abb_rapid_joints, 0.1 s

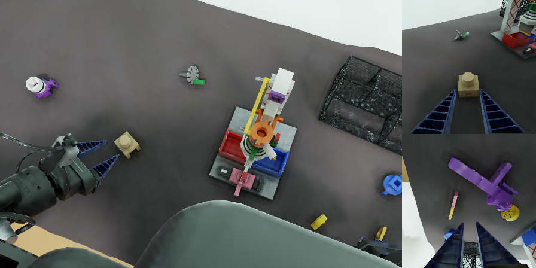R joints 11 -35 6 -133 -24 81 101, 286 -276 72, 33 2 -94, -20 98 -5, 22. L joints 28 61 -25 -103 33 -21 86, 274 296 65, 81 -41 -42, -45 -89 0, 41. Camera 114 21 892, 30 12 -95, 36 -93 0
T_ROB_R: MoveAbsJ [11.0,-34.7,5.9,-132.9,-24.4,80.7,101.0], vmax, fine, tool0;
T_ROB_R: g_MoveTo 22.5;
T_ROB_L: MoveAbsJ [27.6,60.9,-25.5,-103.1,33.0,-20.8,85.9], vmax, fine, tool0;
T_ROB_L: g_MoveTo 41.1;

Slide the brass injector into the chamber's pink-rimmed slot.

T_ROB_R: MoveAbsJ [12.2,-32.0,3.2,-132.5,-23.1,82.6,104.3], vmax, fine, tool0;
T_ROB_R: g_MoveTo 22.9;
T_ROB_L: MoveAbsJ [27.5,60.9,-25.6,-103.0,32.9,-20.8,85.9], vmax, fine, tool0;
T_ROB_L: g_MoveTo 40.4;
